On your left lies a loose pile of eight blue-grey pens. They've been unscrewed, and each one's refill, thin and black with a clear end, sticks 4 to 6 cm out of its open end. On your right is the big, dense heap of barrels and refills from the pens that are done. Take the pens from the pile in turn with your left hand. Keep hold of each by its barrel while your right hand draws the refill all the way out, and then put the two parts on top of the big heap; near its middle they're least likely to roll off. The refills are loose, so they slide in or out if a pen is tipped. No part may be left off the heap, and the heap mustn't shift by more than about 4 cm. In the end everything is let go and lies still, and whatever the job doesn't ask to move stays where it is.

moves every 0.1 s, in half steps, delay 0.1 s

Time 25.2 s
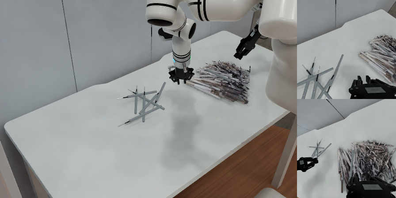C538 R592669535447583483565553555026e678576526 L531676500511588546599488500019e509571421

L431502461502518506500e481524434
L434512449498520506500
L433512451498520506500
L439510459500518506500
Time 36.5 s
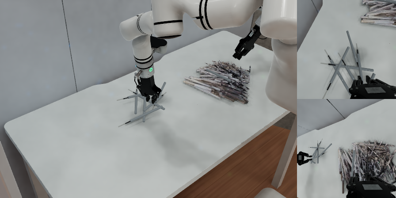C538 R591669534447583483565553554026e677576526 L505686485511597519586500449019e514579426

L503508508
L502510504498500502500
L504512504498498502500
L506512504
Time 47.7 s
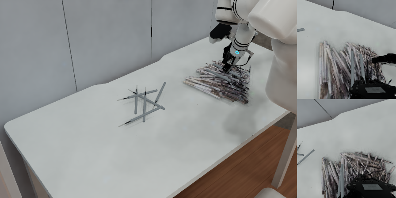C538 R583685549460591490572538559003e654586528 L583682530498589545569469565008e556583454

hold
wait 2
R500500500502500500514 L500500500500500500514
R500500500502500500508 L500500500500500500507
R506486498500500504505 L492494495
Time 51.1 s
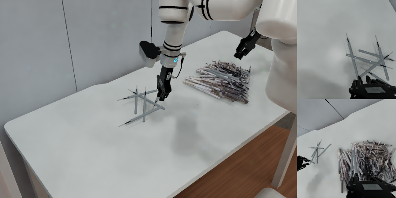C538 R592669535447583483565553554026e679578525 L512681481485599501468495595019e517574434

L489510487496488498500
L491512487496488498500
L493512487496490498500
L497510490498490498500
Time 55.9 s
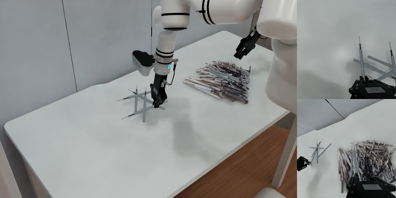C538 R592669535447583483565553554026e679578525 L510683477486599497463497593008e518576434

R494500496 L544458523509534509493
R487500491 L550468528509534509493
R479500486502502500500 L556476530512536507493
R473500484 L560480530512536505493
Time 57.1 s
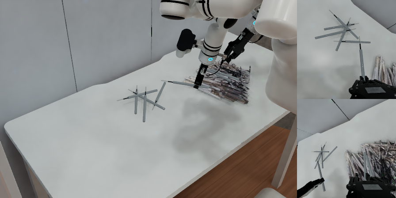C538 R577669527445582487568553550026e670577528 L549674492490594532537474589008e519573437

R463496479 L571500523510536499493
R464496477504498502500 L568498527510534499493
R475498486 L543498517506520498493
R481500487 L535498517504518498493e508516503
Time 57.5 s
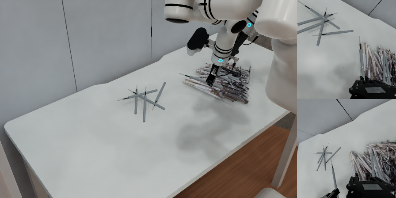C538 R571668523444582489568553550026e665576530 L562674496499593538554468578008e521576438

R481500489 L535500517506522500493e508518501
R481500489502500500500 L539500515506518498493
R487500491 L525500510504512500493
R487500489 L519498511504514500493
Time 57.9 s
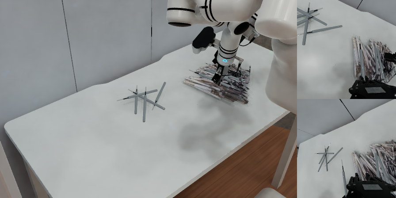C538 R568668522444582490569553549026e663576530 L568674498504591540562466571008e523578439

R487500491 L519500511504516500493
R487500491500500500500 L517498509504514498493
R490502493 L513498509502512500493e500512494
R492502493 L509498509502510500493e500512494
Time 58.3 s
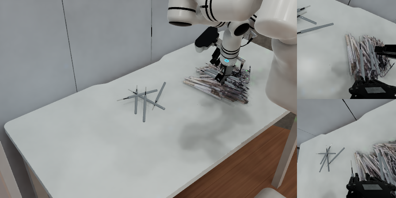C538 R565668521444582490569553549026e661577530 L572674500509590542570464561008e523578439

R490502493 L512502505502512498493
R487502491502500500500 L514500505504516498493
R490502493 L506498506504510500493
R496502494 L498500506
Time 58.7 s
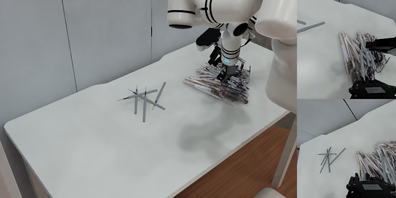C538 R564668520444582491569553549026e659577530 L575674501514590542575462555008e523579438

L496500506
L496498504
hold
hold
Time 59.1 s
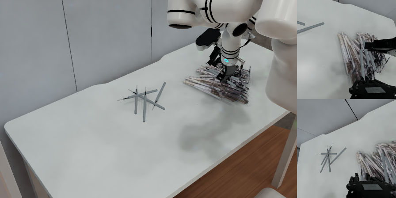C538 R563668519444582491569553550026e658578530 L575674501514589543575462554008e523579438

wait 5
R491510509500502502500
R483520519502502502500
R479526517502504502500
R477528512502506502500
R477524506502504502489
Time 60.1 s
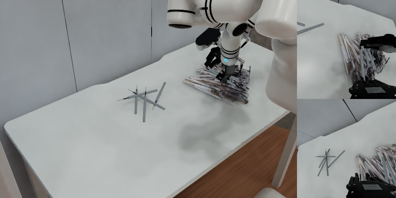C538 R560673523442582494570553549026e656581529 L575674501514589543575462554008e523579438

R482520501502502502489
R488510497500502502478 Le499512492
R496504498500500502484 Le499514492
R500500500500500500494 L502504496
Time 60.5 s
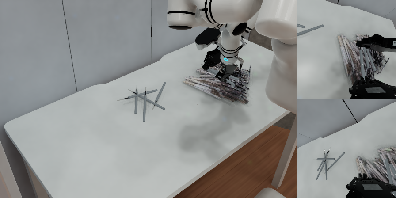C538 R557675523441581495569553549003e653584528 L575674502514589543575462554008e522579438

L500502496
R493500514
R484502525
R475500538
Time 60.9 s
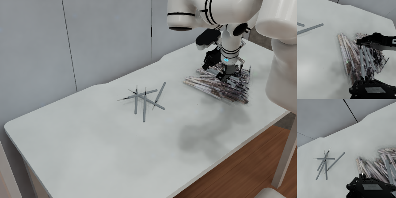C538 R556676525442581495569553549003e652584528 L575674501514589543575462554008e522580437

R471500542
R469498546
R469500546
R469500546
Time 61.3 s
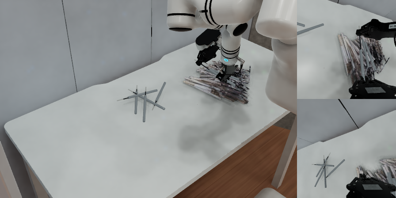C538 R550676534442581495569552550003e646585527 L575674501514589543575463554008e522580437

R469500544
R474500532
R476500522
R491500519496500500498 L503500508
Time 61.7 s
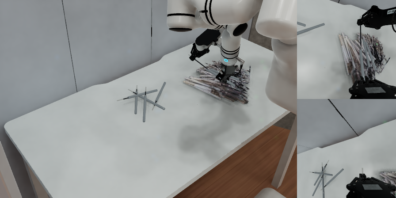C538 R545676542442581496570552550003e639587525 L574674501514590542575463554008e523580438

R504500522498498498498 L505500512500498500493
R528502526498498494498 L508500523498496502493
R540500525499496492498 L510502531
R555500522499496492498 L513502537500496502493e530508524
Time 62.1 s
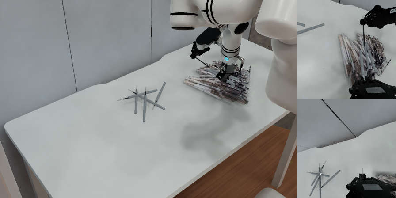C538 R550677547446584494570549552003e638587524 L575675505512590541574464557008e526581440

R561500518500498494498 L515502539500494502493e534510525
R565504511500496494498 L517504539
R568508509501496492498 L515504541498498502493
R568510505501496490498 L515506543498496502493
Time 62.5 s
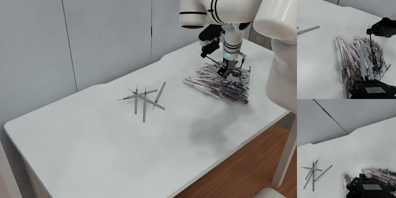C538 R562677549450586492571546554003e644586526 L577676513509591541572466560008e532582445

R566512501501496492498 L519506541498496502493
R542508501 L516504523
R536510499500498496498 L515504521500498500493
R535510492500496496498 L508508525
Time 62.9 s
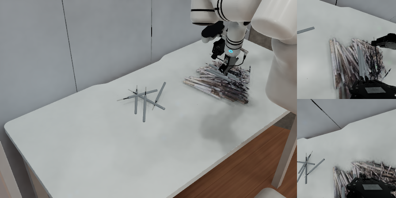C538 R572679549454588491571543555003e651585528 L578678519507592540571468563008e539582449

R538512495500496494498 L512506525500498500493
R526506498 L511504515
R518506497 L509504513
R516510497500498496498 L505506512500498502493e521490514
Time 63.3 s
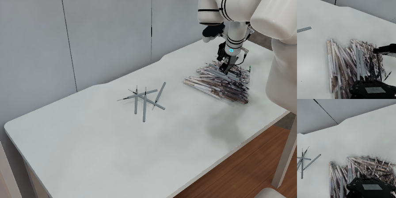C538 R577681548456589491571541557003e654585528 L580679522506592540570468564008e544582451

R518512497 L507506513e523488514
R512508497 L509504515
R510508497500498498498 L505506512
R510510499500496496498 L503508508500498500493
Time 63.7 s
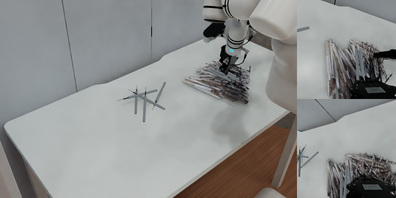C538 R580683547458590490572539558003e655586528 L580681524505592539570469564008e547582453

R506512498 L506510506
R502510496500498498498 L506508504500498502493
R500506498 L506504502e512492507
L504500502
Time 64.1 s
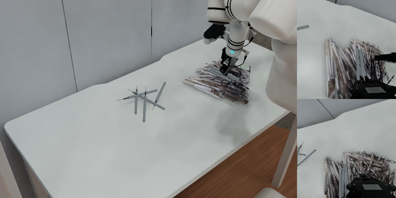C538 R581685547460591490571538559003e654586527 L581683525503592539569470566008e550583453

L500496506
L496496506
L498496506
L498498504
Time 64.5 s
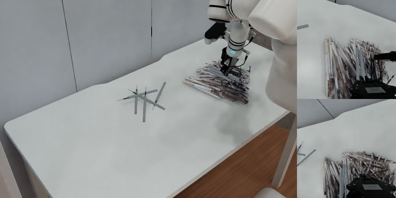C538 R581685547460591490571538559003e654586527 L581683525503592539569470566008e551582454

L500498502
hold
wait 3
R500500500500500500514 L500500500500500500514
R500500500500500500508 L500500500500500498507
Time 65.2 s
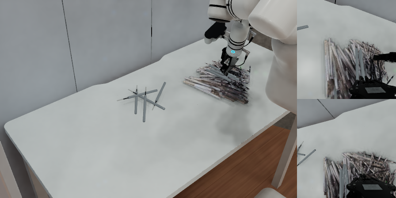C538 R581685547460591490571538559005e654586528 L581682525503592539569470566009e550581454

R506486498498500502505 L492494495
R512472497 L485488491
R520464495498502506515 L465484483500504504505
R525464490495502508515 L454482477500508506505
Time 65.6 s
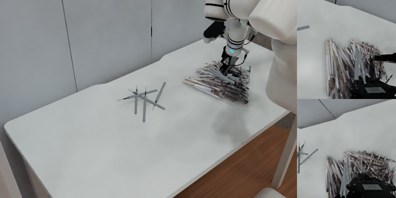C538 R582681546458590488570540559016e658584528 L579680523504592539570469564016e545580453

R529466484495504508511 L442484472500510506500
R528466480495502508500 L436488469502512506500
R528470476495502508500 L432492467502512506500
R528472474495502508500 L432492467500512506500
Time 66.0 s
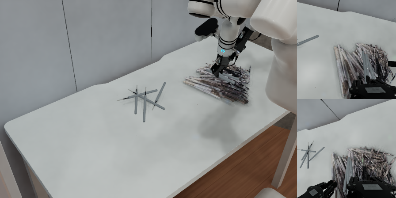C538 R587675542454587486569546557026e667581528 L570678517504592539577472558019e536576449

R526476472495502508500 L432494467499512508500
R524478474495502508500 L434494467502512506500
R519486481495502508500 L436496467502512506500
R515490487498502506500 L434498465500512506500
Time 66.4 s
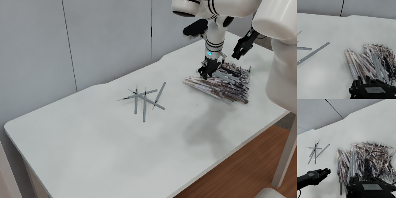C538 R591670536448584483566552555026e677579526 L556677510504592539584476549019e524573442

R508496495 L436498465500512506500e455506451
R502498498 L436500465500510506500e458510445
L435506459500510506500
L435504459500512506500
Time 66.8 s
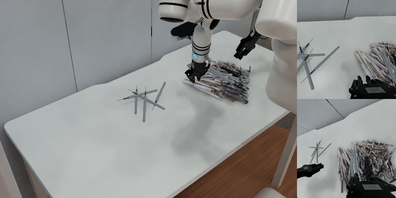C538 R592669535447583483565553554026e679579525 L544676503503592538590481539019e516572433

L437502461500512506500
L436502463500510506500
L438502463500512506500e474502448
L437504461500512506500e476506444
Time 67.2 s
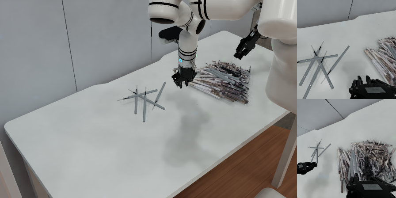C538 R592669535447583483565553554026e679579525 L532676496503592538595485528019e510570424

L437508457500510506500
L437508459500510506500
L438506463500510506500
L436508463500510506500
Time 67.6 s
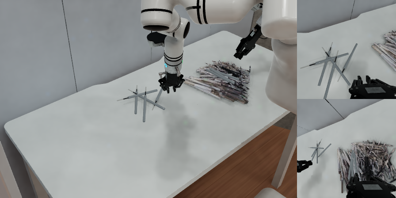C538 R592669535447583483566553554026e679579525 L520678488502593538598490519019e507570415

L436510463500512506500e489510453
L439512461500510506500e493516453
L464512471
L470512478500502502500
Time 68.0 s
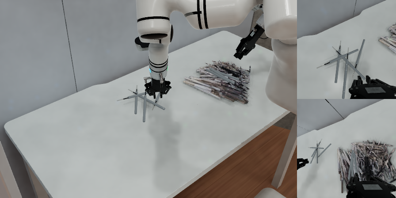C538 R592669535447583483566553554026e679579525 L509680481501593537599494511019e505571408

L467510484502508502500
L462512477500504502500
L477508484498502502500
L483508489498504502500
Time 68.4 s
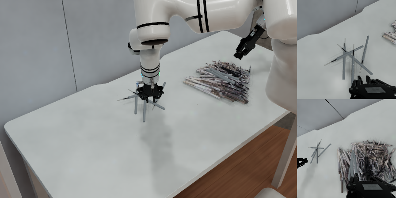C538 R592669535447583483566553554026e679579525 L503681479501593538600496506019e505573405

L482508493500506502500
L486512493500504502500
L493512491
L492508493500504500500
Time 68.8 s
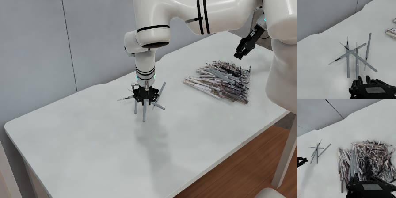C538 R592669535447583483566553554026e679579525 L500683477501593537600498502019e505574404

L490510495500506502500
L492512495500506502500
L498510498
L500506498
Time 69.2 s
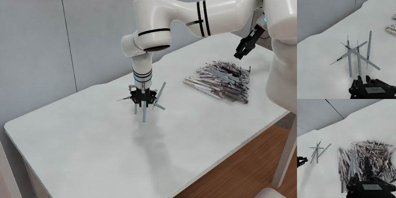C538 R592669535447583483566553554026e679579525 L498684477501593537600500497019e505575404

L502504498
hold
hold
hold
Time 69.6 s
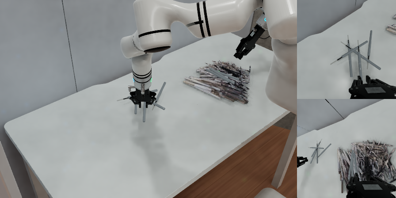C538 R592669535447583483566553554026e679579525 L498685477501593537600500498019e506576404

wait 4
L502504504
L501510508
L503508508
L505506510
L501508510
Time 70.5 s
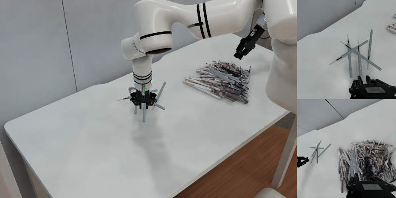C538 R592669535447583483566553554026e679579525 L498687478501593537600500498019e506578405

L501508510
L503508510
L503510510
L503508508
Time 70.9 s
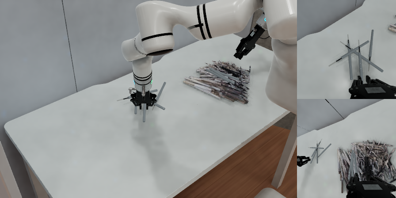C538 R592669535447583483566553554026e679579525 L498689479501593537600500498019e507579407

L503508510
L503508512
L503506508
L503508508
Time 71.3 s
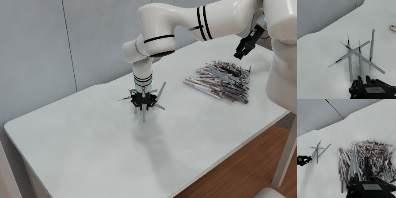C538 R592669535447583483566553554026e679579525 L499690480501593537600500498019e508581408

L501510510
L503508508
L503508508
L501510508
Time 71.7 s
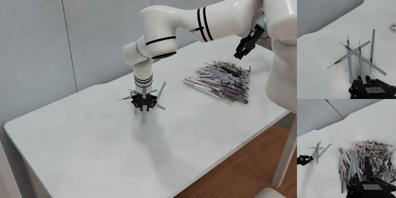C538 R592669535447583483566553554026e679579525 L499692481501593537600500498019e509583410

L504508506
L504508506
L499510508
L502506506500500500481
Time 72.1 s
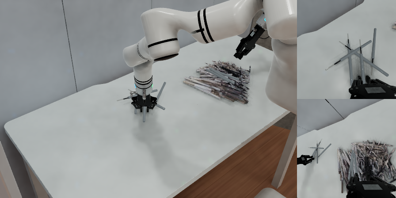C538 R592669535447583483566553554026e679579525 L499695482501593537600500498019e510585411

L504502504500500500481
L502500502500502502491
L502500502500502502493
L502498502500502500493
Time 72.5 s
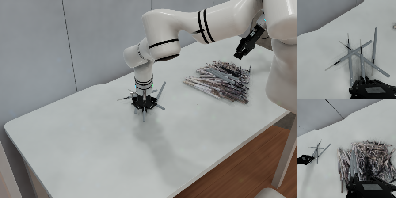C538 R592669535447583483566553554026e679579525 L499695483501593537600500498008e511585411

L500500502500500500493
L498500502
hold
L500486500
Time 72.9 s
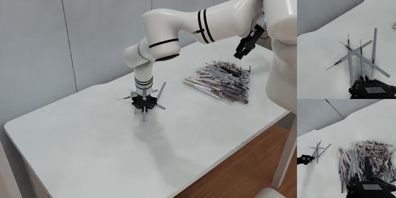C538 R592669535447583483566553554026e679579525 L499695483501593537600500498008e510584411

L502474500
L502456502500498498493
L506446502498494496493
L520446507498488496493
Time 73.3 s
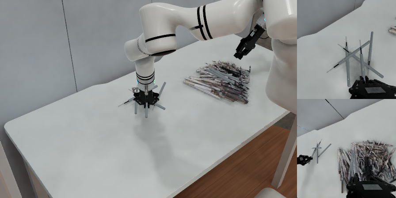C538 R592669535447583483566553554026e679579525 L502688483503593537600497500008e508579411

L533448512498488494493
L545456519498490494493
L547464517498488494493
R494500496 L557474518499490492493
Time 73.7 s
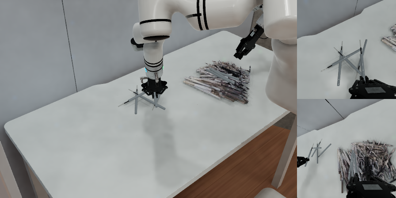C538 R592669535447583483566553554026e679579525 L512679486505593536599491511008e506572413

R487498491 L557480520499488492493
R479500488502502500500 L561486520499488492493
R471500486 L567488521501490492493
R467498482 L569492521501490492493
